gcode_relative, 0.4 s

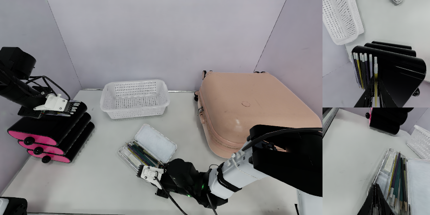R 171 52 26, 37 80 -47, 92 -24 31, 0. L 306 393 225, 42 -5 -90, -90 9 -43, 5. Camera -88 6 601, 75 0 -66, 2 -100 2

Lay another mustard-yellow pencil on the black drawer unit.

T2 G91 G1 X-6.8 Y2.0 Z-2.6 A1.3 B1.7 C0.1 S0.0
